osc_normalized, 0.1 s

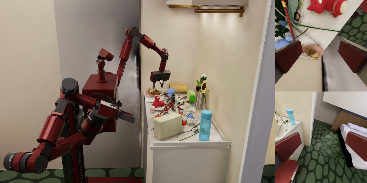R 220 -490 364, 92 1 -38, 12 -95 28, 92. L 429 552 153, -14 31 -94, -91 -40 1, 71. Base. Head 22 38. Camera 242 -1503 856, 1 94 -34, 100 -1 0

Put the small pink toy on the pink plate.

[0.000, 0.000, 0.000, 0.000, 0.000, 0.000, -0.99, -0.038, -0.164, 0.012, 0.003, 0.002, -0.098, -0.54, 0.000, 0.000, 0.000, 0.000, 0.000]
